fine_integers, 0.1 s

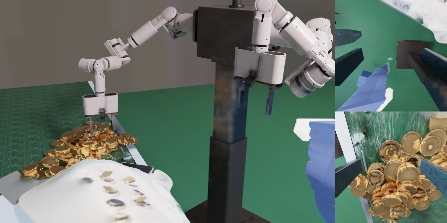R 471 -412 149, 0 -1 -100, 91 -41 1, 94. L 422 409 469, 1 -1 -100, 2 -100 1, 94. Base. Camera 1405 1050 868, -64 -68 -34, -73 68 0
47059,-41153,14921,26325,17023,-9,9365,42169,40900,46929,31320,383,93,9400,0,0,0

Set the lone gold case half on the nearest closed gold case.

done
